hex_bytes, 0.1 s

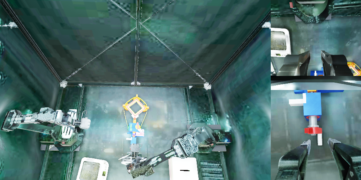R 15 1157 109, 4 84 54, 100 -1 -6, 30. L -317 948 231, 12 99 1, 8 -1 100, 21. Camera 1231, 2 90 44, 100 -2 0

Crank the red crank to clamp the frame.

7DF80080F81B81380769280080080080080080096D
